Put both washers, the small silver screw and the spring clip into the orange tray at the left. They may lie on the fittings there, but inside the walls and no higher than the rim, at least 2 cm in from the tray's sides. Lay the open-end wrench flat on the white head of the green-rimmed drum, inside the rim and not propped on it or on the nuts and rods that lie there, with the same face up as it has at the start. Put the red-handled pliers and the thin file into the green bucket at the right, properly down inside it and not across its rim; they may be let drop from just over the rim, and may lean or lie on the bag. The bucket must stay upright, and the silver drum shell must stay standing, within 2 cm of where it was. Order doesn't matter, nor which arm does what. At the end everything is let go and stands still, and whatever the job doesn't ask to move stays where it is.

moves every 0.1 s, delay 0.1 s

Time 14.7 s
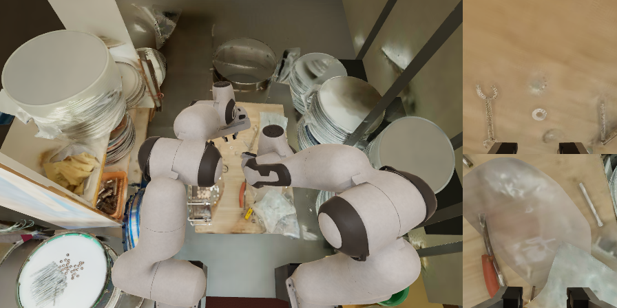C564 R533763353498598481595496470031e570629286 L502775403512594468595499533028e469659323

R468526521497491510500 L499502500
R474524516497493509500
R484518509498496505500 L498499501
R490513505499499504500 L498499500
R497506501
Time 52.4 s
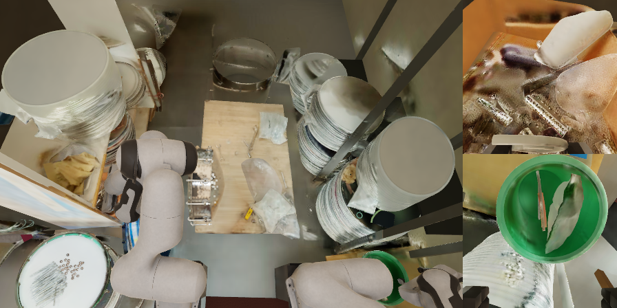C564 R669775259483591538409500460078e603652193 L361790344435576499496498600034e451671331

hold
hold
hold
L500500500501500500519
L500500500500500500519
L510493501500500499511e510493497
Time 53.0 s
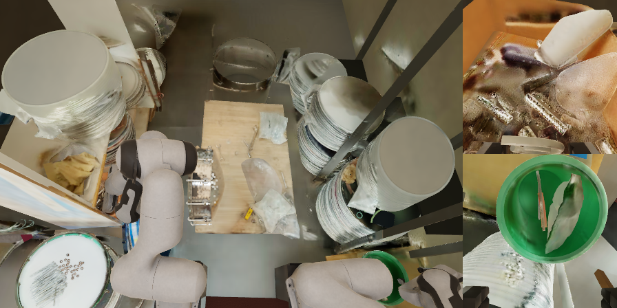C564 R669775259483591538409500460078e603652193 L361790343435576499496497600055e452669330

L520486503500501499500
L538479512502506494500
L546478517502510490500
L547481524503514485500
L545487526502516483500
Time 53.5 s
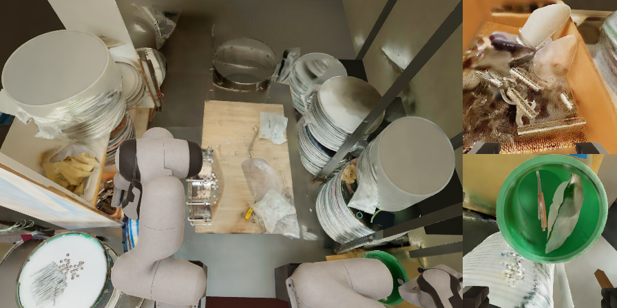C564 R669775259483591538409500460078e603652193 L380782351447584509509495599051e454656322

L543493529502517482500
L540495529501516482500
L541497531499517482484
L541497532498517482484
L541497532497516482495
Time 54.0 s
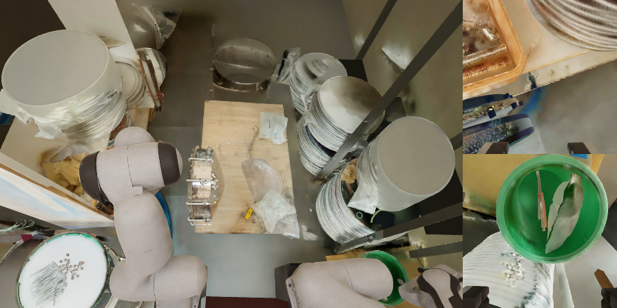C564 R669775259483591538409500460078e603652193 L404779367482596520537487592027e445641309

L540497531496517483508
L543497531494517484500
L545496531492517485500
L546495530491517487500e499505505
L545496529490516489500e500508510
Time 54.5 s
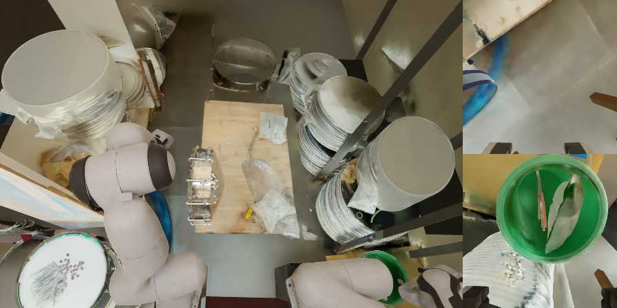C564 R669775259483591538409500460078e603652193 L428776382516598508561484577036e444640308

L547496527489516492500
L550495526489517493500
L554494524489517496500
L553495521489517497500
L554495518489518499500
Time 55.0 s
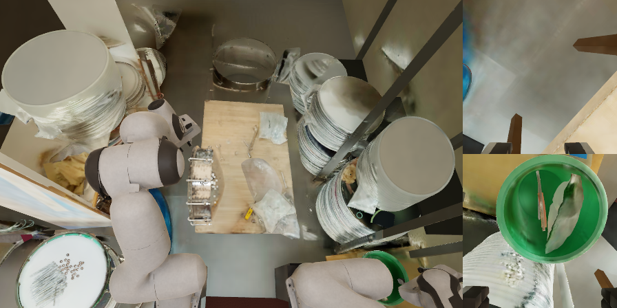C564 R669775259483591538409500460078e603652193 L459773394524595479584491554036e450647315

L555494516490518500500
L551496512492516501500
L548499509493514502500
L537504504494511502500
L531506503496509502500
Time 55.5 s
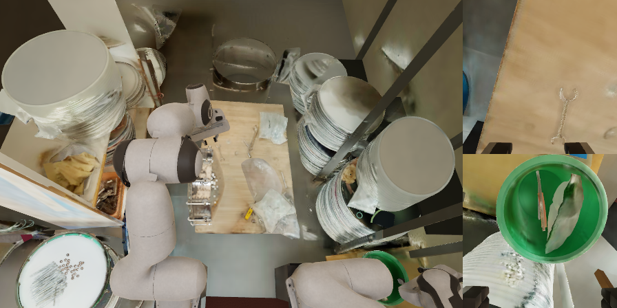C564 R669775259483591538409500460078e603652193 L483773398514591462595498531036e458654321

L517508500498505501500
L508508498499502501500
L501505498
hold
hold
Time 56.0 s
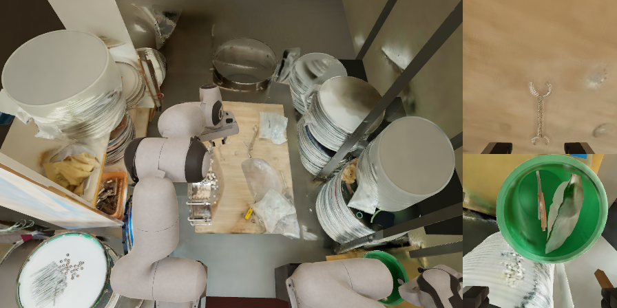C564 R669775259483591538409500460078e603652193 L488776397511591459596500527036e461658324

hold
L503511495
L505522489
L505527487
L504522491
L502512495
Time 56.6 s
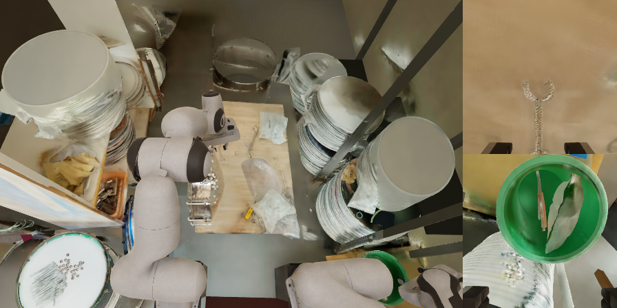C564 R669775259483591538409500460078e603652193 L489785392511591459596500526036e462660325

L502509496
L501507498
L501505499
L501504500
L501504500
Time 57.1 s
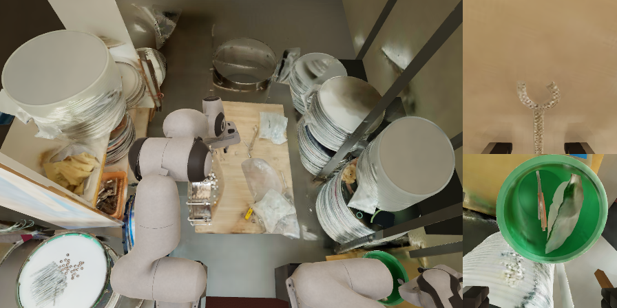C564 R669775259483591538409500460078e603652193 L490788391511591459596500526036e462661325

L501503500500501499495
L501502501500501499495
L500502501500500500494
L499502501500500500494
L499502500500500500495
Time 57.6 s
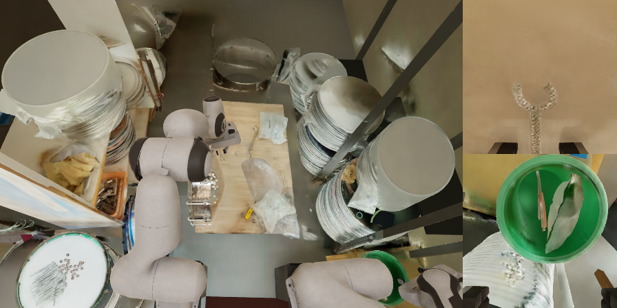C564 R669775259483591538409500460078e603652193 L490788392511591459597500526021e462661326

L499502500500500500494
L499502500500500500495
L499502500500500500494
L499502500500500500507
L499502500
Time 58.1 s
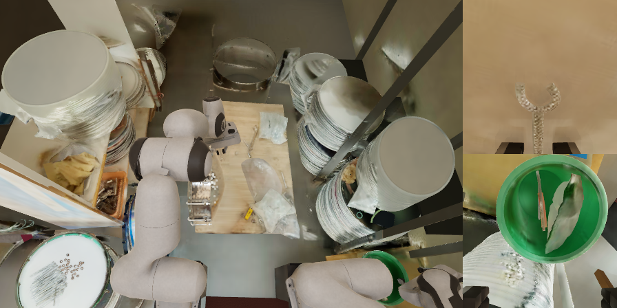C564 R669775259483591538409500460078e603652193 L490788392511591459597500526020e462661325

L494491503500499500500
L489481506501498500500
L470470508502493500500
L455468507503490501500
L442475500504487501500
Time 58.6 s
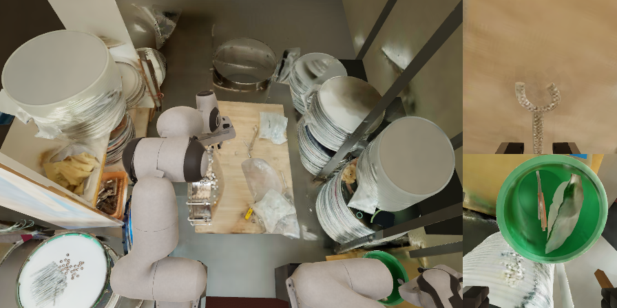C564 R669775259483591538409500460078e603652193 L478778395513592463594501535020e458655321

L442479495505485501500
L446480484505484501500
L449477477504483502500
L458473465503483502500
L466470459503483502500
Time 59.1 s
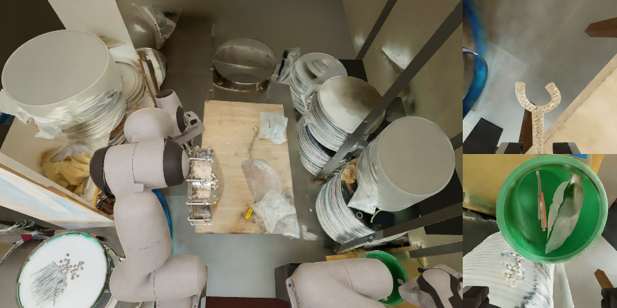C564 R669775259483591538409500460078e603652193 L447765385520595476577500564020e449639305

L476469451503484503500
L479469448502484503500
L484470445501485503500
L485470445501485502500
L488470444500486503500
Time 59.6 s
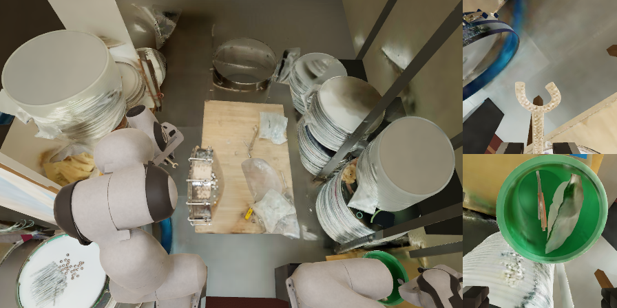C564 R669775259483591538409500460078e603652193 L436749358521596484555502584020e449625276

L488471443499486503500
L488471443498486503500
L487472443498486502500
L487474442498486502500
L487475442497485502500
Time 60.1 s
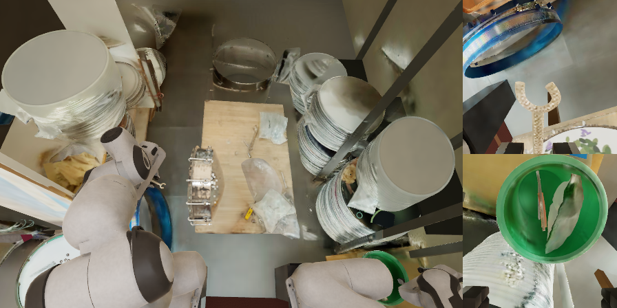C564 R669775259483591538409500460078e603652193 L429736331521597486532506594020e455622245

L485478441497485502500
L483479442497485501500
L481482441498483501500
L480484441498483500500
L477489442500482499500
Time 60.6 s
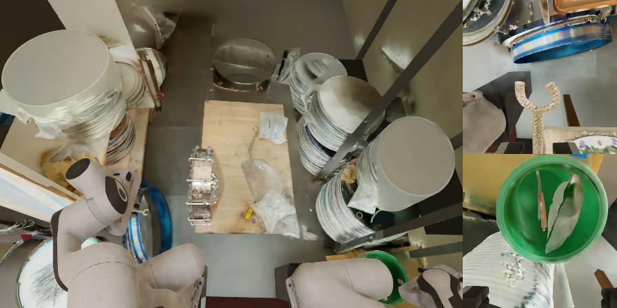C564 R669775259483591538409500460078e603652193 L420726301523597488501512599020e472632218

L474493444500481498500
L470500446501480498500
L468504448502480498500
L465509452505479498500e510496515
L463513454505479498500e495487517
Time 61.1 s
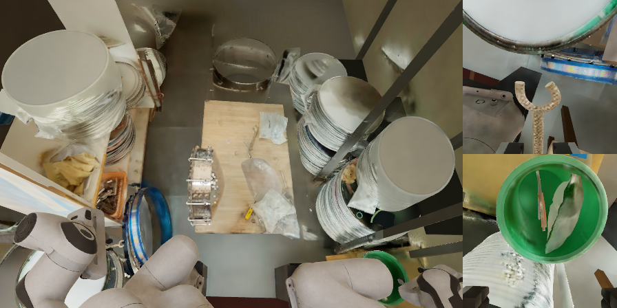C564 R669775259483591538409500460078e603652193 L401726271529596505459508591020e485637218

L461519458506479499500
L461522460506479499500
L462527463507480500500
L462531466507480500500
L467537475506483501500
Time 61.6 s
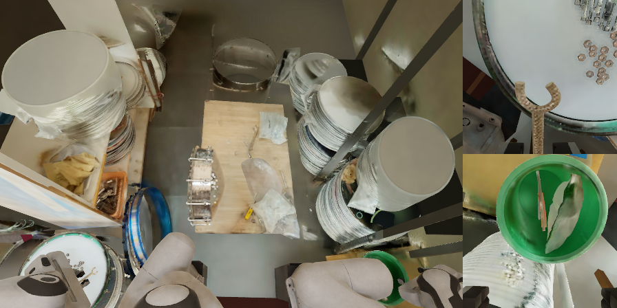C564 R669775259483591538409500460078e603652193 L383738252524594525429500571020e473629226

L473541481505486501500
L484537491503491500500
L491533495502495500500
L496521501
L498515501
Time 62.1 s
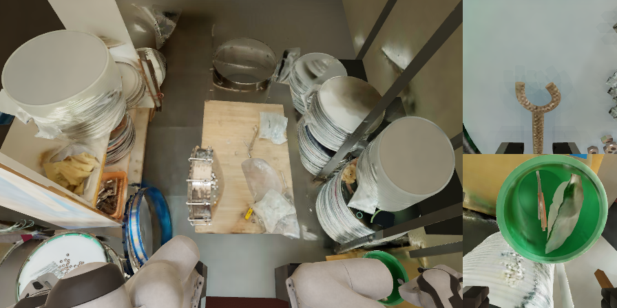C564 R669775259483591538409500460078e603652193 L375756246520593532419497559020e450623233

L500505501
hold
hold
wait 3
L500499500500500500519
L500499500500500500519
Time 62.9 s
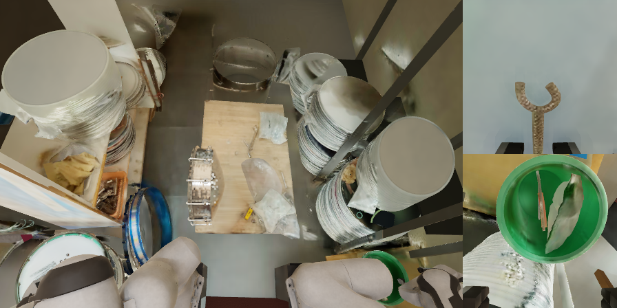C564 R669775259483591538409500460078e603652193 L376757246520593532419497559032e449623234

L498489500500500501514
L499480501
L499461498
L500451496
L499453497500500499540
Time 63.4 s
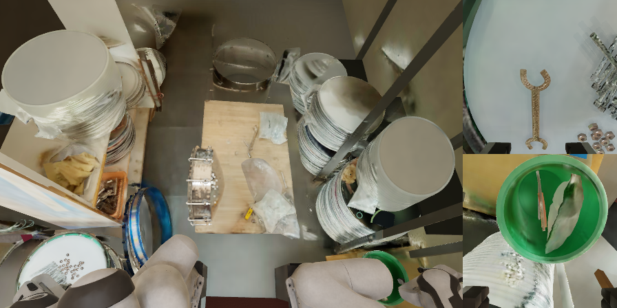C564 R669775259483591538409500460078e603652193 L374743245519593533419496559037e458625230

L500463497499500499540
L500478499499500499526
L500484500
L501493500
L501497500
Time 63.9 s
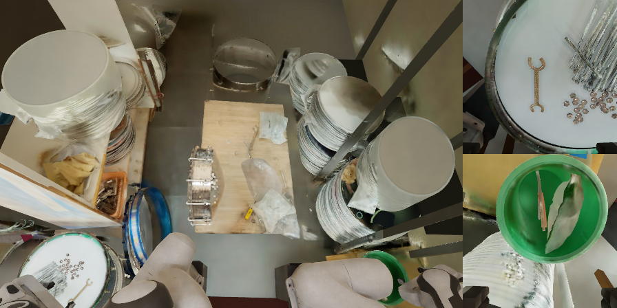C564 R669775259483591538409500460078e603652193 L374731244520593532419497559078e470628226

hold
hold
hold
hold
hold
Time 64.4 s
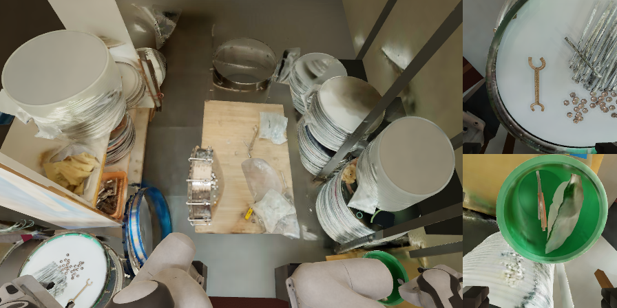C564 R669775259483591538409500460078e603652193 L374731244520593532419497559078e470628226

hold
hold
hold
hold
hold
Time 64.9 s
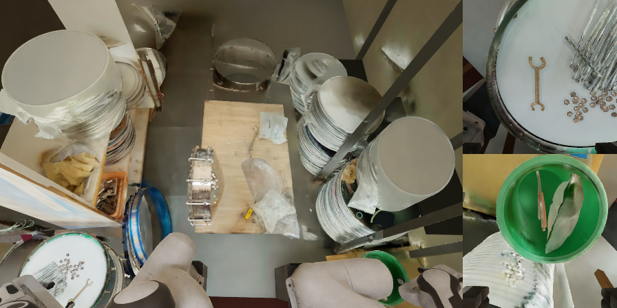C564 R669775259483591538409500460078e603652193 L374731244520593532419497559078e471628226

hold
hold
hold
hold
hold
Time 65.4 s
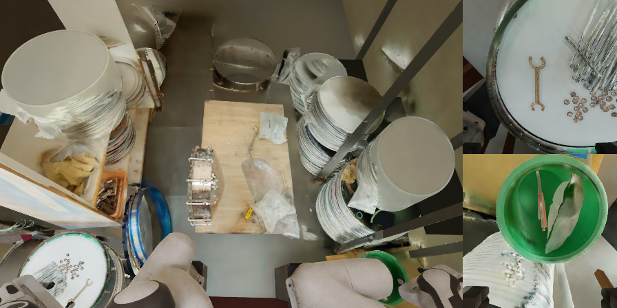C564 R669775259483591538409500460078e603652193 L374731244520593532419497559078e471628226

done
